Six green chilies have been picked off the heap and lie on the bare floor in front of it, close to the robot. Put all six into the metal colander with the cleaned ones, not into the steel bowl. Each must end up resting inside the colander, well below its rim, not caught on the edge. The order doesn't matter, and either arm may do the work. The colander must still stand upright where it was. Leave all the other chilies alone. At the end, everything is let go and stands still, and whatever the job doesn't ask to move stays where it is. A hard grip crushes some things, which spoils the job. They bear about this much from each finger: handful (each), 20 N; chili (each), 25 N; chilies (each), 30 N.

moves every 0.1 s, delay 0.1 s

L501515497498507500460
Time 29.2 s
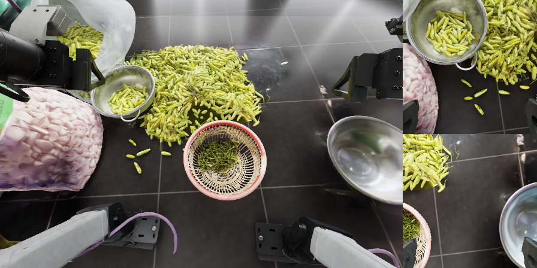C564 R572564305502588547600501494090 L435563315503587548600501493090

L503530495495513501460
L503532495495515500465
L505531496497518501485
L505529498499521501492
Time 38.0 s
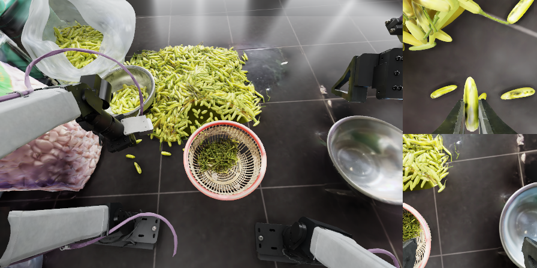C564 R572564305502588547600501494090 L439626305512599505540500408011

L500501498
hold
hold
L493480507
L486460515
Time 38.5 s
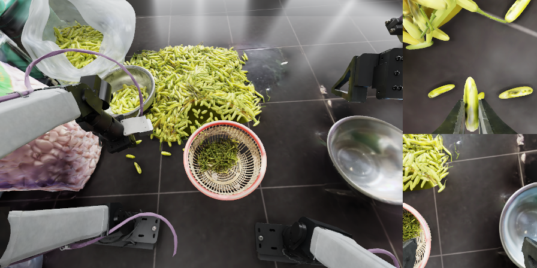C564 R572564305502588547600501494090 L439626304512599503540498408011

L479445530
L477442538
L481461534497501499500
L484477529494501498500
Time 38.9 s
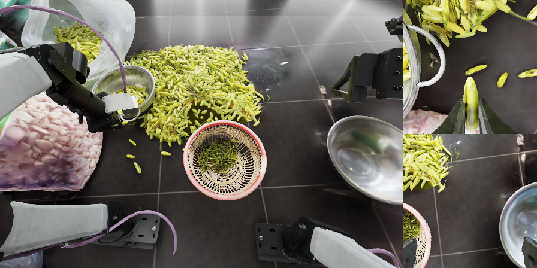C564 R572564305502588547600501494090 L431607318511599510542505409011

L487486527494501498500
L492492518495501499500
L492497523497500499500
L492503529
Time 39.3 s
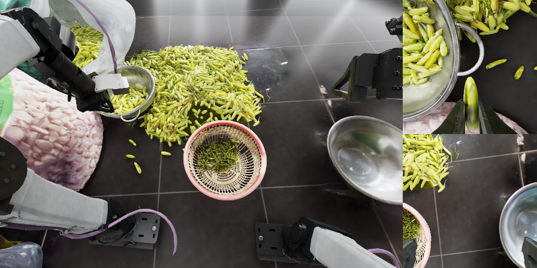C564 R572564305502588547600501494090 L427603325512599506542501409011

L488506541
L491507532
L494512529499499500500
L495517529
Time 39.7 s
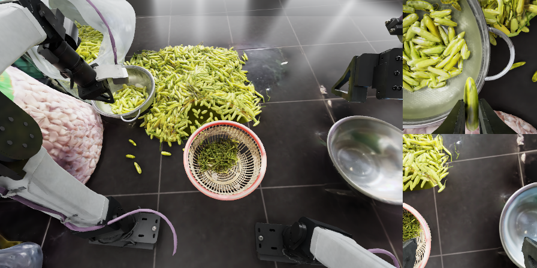C564 R572564305502588547600501494090 L424606335512599504542499409011

L494523539
L496520531
L499524529500499501500
L501527530
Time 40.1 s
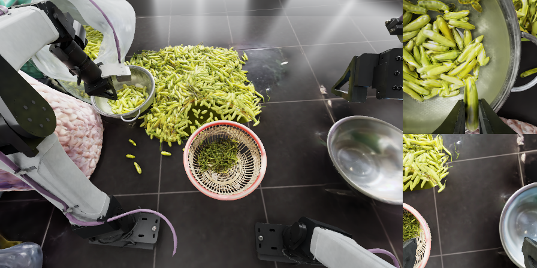C564 R572564305502588547600501494090 L422612342513599502542496409011

L501531535502498502500
L501528530502497502500
L503526526502498502500
L503521523503498502500
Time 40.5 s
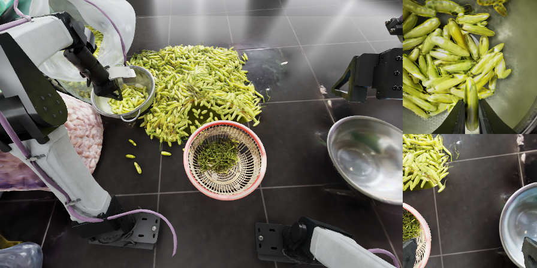C564 R572564305502588547600501494090 L422621348513599501543495410011

L503520523503498502500
L503521521502498502500
L503519519502498502500
L503516517502499502500
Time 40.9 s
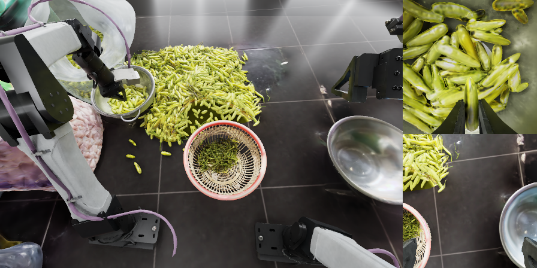C564 R572564305502588547600501494090 L423626351513599502544496410011

L502513516502499502500
L502513516502499502500
L502514515502499502500
L503515515502499502500
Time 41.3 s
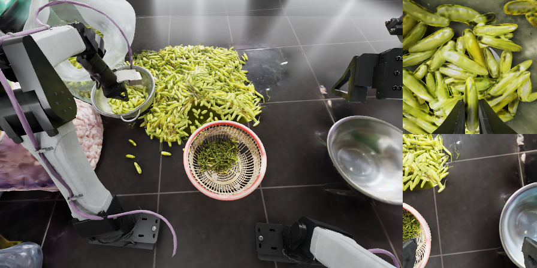C564 R572564305502588547600501494090 L423628353512599502544497410011

L503512513
L503510511
L502508510
L502508509
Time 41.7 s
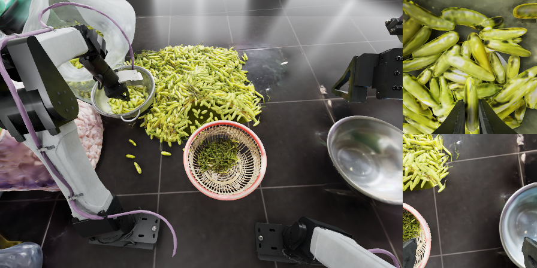C564 R572564305502588547600501494090 L423629354512599503544498410011

L502508508
L502507507
L500503505
L499500504
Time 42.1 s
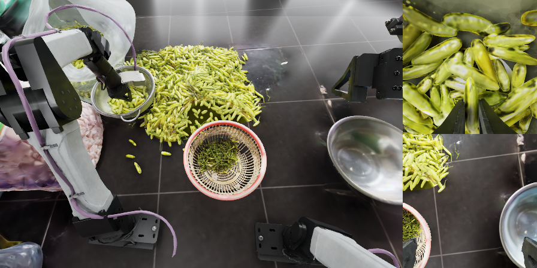C564 R572564305502588547600501494090 L424631356511599503545498411011

L498499502
hold
hold
hold
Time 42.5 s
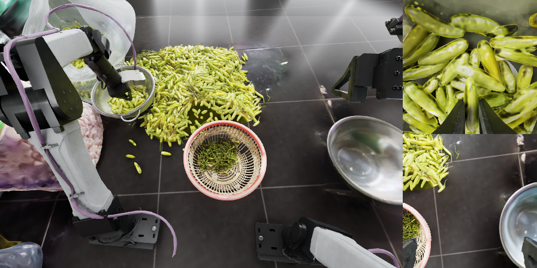C564 R572564305502588547600501494090 L424631357511599504545499411011

L500500499499500500523
L500500499499500500523
L500500499499500500514
hold
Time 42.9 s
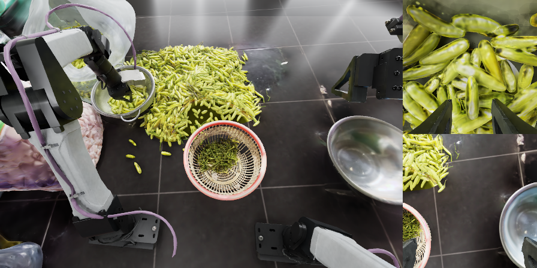C564 R572564305502588547600501494090 L423631357510599505545500411033

L501501498
L501501498
L492481487498504500500
L484462476498508501500
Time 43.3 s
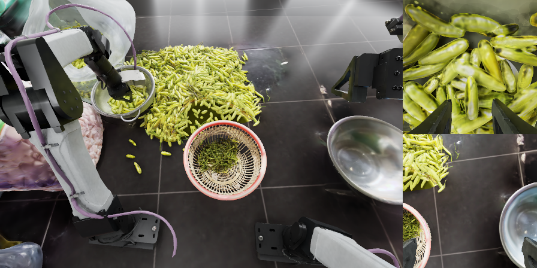C564 R572564305502588547600501494090 L424631356511599503545498411033

L480448462498512502500
L475436452500513504500
L480442448502513504500
L488458444501514504500
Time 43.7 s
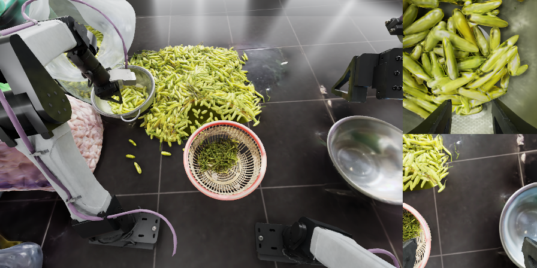C564 R572564305502588547600501494090 L417617345508600501537498407033

L494476445499514503500
L496488461499511502500
L498495464500510502500
L501499462502510503500
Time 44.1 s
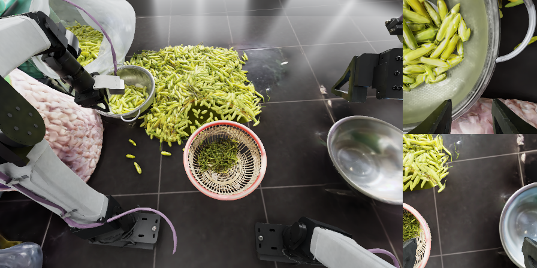C564 R572564305502588547600501494090 L417613332507600497528496404033

L504501455502511504500
L500496469504509504500
L501501476506509504500
L504510476506510504500
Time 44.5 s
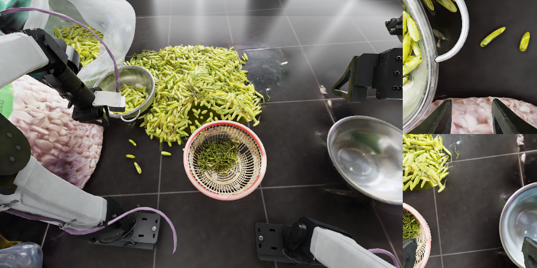C564 R572564305502588547600501494090 L419614320505600495520495402033

L509518466504511503500
L507510477504509503500
L509511484506509503500
L511516485507509503500
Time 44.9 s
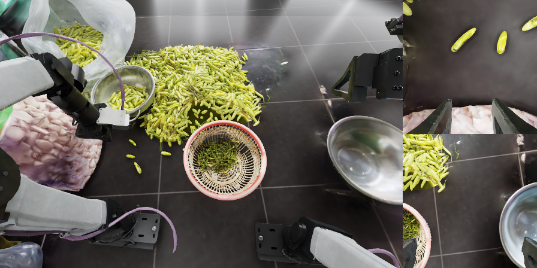C564 R572564305502588547600501494090 L421620310503600494514494401033

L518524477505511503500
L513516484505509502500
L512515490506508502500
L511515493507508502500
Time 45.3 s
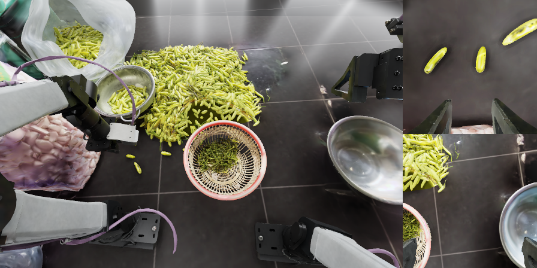C564 R572564305502588547600501494090 L427627302502600494506494400033

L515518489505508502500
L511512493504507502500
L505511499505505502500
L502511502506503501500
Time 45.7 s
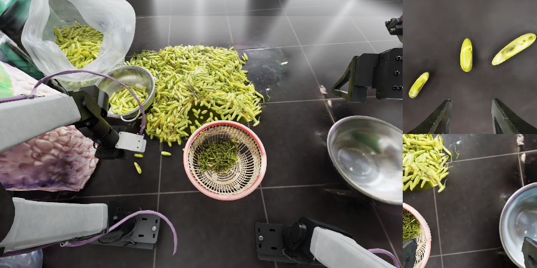C564 R572564305502588547600501494090 L431633299501600495500495400033

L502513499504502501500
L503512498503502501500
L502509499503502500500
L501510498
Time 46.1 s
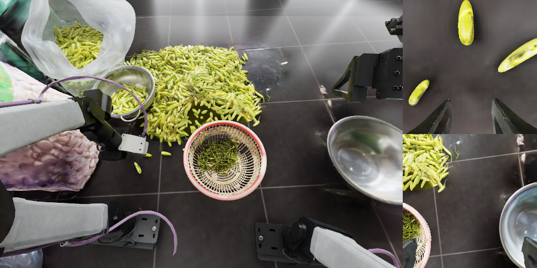C564 R572564305502588547600501494090 L431636299500600498499498400033

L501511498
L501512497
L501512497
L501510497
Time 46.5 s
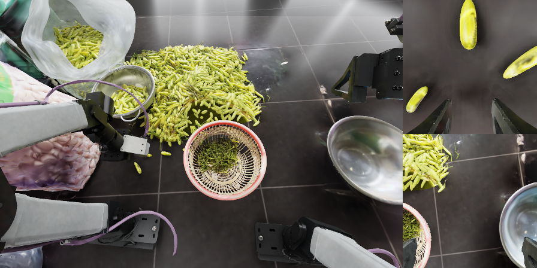C564 R572564305502588547600501494090 L431638299500600498499498400033

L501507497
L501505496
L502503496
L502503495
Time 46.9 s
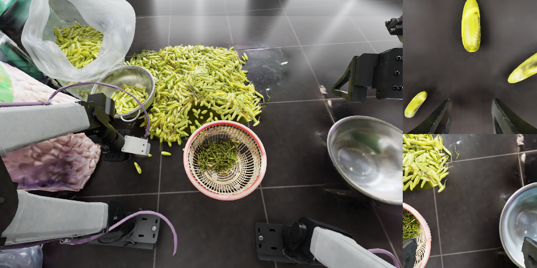C564 R572564305502588547600501494090 L431639300500600499499499400033

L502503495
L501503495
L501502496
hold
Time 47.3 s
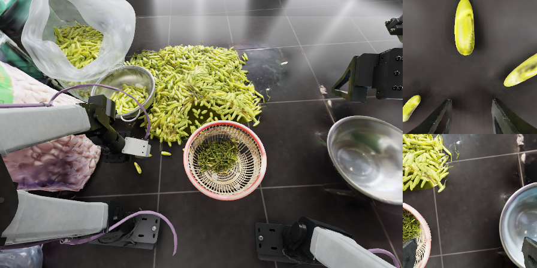C564 R572564305502588547600501494090 L431640298500600498498498400033

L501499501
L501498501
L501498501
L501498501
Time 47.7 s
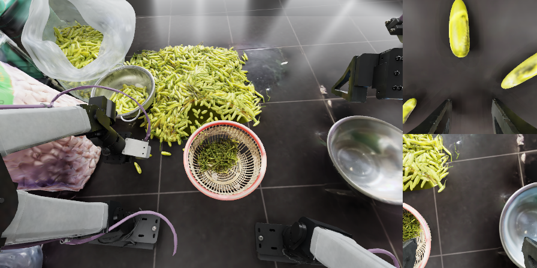C564 R572564305502588547600501494090 L431640298500600498498498400033

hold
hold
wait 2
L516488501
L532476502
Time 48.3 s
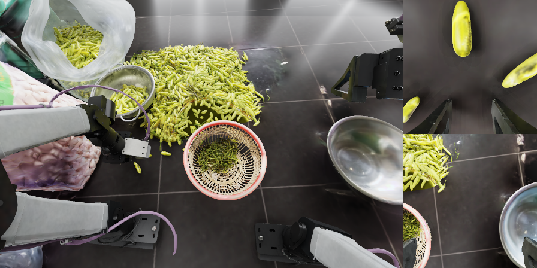C564 R572564305502588547600501494090 L432640299500600499497499400033

L541474502
L536478503499496500500
L527487501498493500500
L515500499497493501500
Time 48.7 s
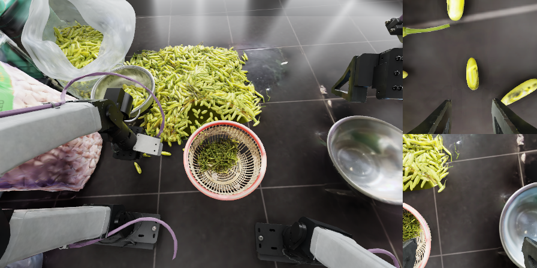C564 R572564305502588547600501494090 L445633300500600501492501400033

L506507499498494501500
L501511501498495501500
L499514501498496501500
L499513500498497501500
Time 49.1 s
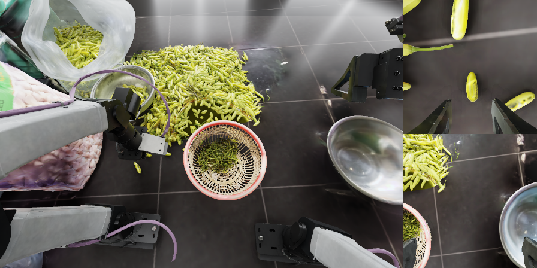C564 R572564305502588547600501494090 L447635300500600500495500400033

L499512500499497501500
L500511501
L500513501
L499514501
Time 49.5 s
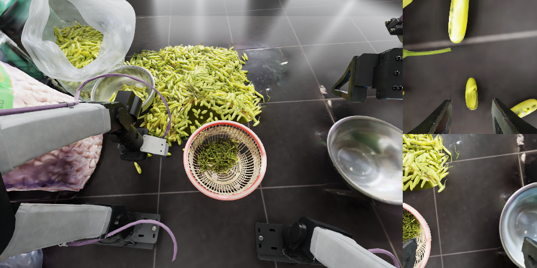C564 R572564305502588547600501494090 L447637299500600500496500400033

L499511501
L499508501
L499505501
L499505500
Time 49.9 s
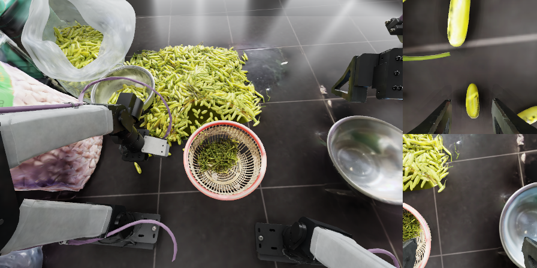C564 R572564305502588547600501494090 L447639300500600500496500400033

L499505499
L499505498
L499504498
L499502499
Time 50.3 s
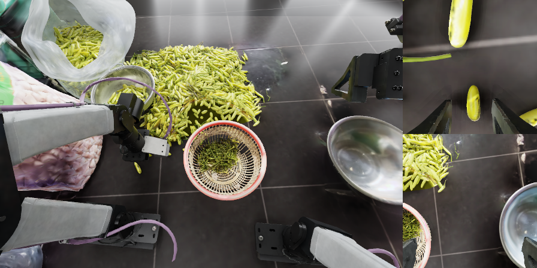C564 R572564305502588547600501494090 L447640300500600499497499400033

hold
hold
hold
hold
